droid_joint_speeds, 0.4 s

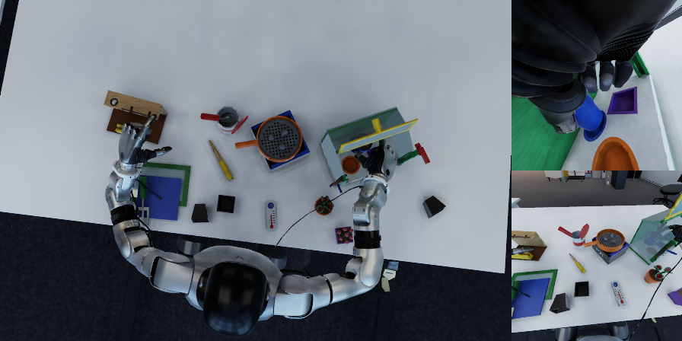R joints -30 -62 25 7 19 39 5, 404 -255 70, 43 59 -68, -81 59 0, 45, tips -14 -68 136, -15 -127 133, 0 -81 80, 14 -82 76, 29 -85 72. L joints -5 37 16 33 13 -58 6, 323 253 147, 65 -74 -16, 52 29 80, 88, tips -18 36 135, -21 148 127, -1 80 80, 14 84 74, 31 84 74. Camera 85 -33 1461, 14 3 -99, 20 -98 0

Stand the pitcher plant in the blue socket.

[0.03, 0.07, 0.02, 0.06, -0.02, -0.08, -0.04, 1.00, 0.000, 0.000, 0.000, 0.000, 0.000, 0.000, 0.000, 0.000, 0.000, 0.000, 0.000, 0.000, 0.000, 0.000, 0.000, 0.00, 0.00, 0.00, 0.00, 0.00, 0.00, 0.00, 0.00, 0.000, 0.000, 0.000, 0.000, 0.000, 0.000, 0.000, 0.000, 0.000, 0.000, 0.000, 0.000, 0.000, 0.000, 0.000]
